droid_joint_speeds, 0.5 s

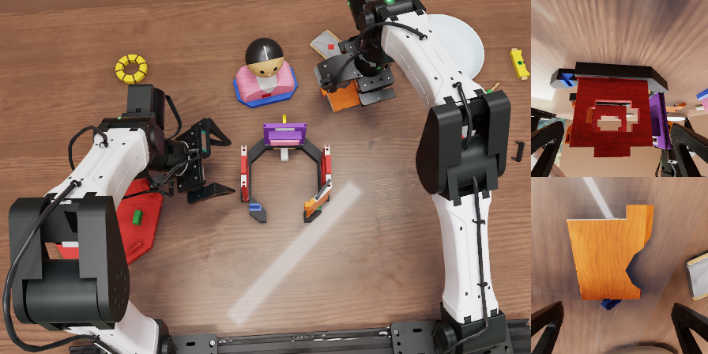R joints 11 143 127 -68 1 -93, 505 -157 40, 14 -2 -99, 96 24 13, 92. L joints -3 103 61 -41 43 -98, 322 120 79, 6 -71 -71, 100 6 2, 92. Camera 30 52 850, 33 0 -94, -6 -100 -2

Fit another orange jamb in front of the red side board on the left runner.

[0.00, 0.00, -0.02, 0.03, -0.01, 0.00, 0.00, 0.00, 0.00, 0.00, 0.00, 0.00, 0.00, 0.00]
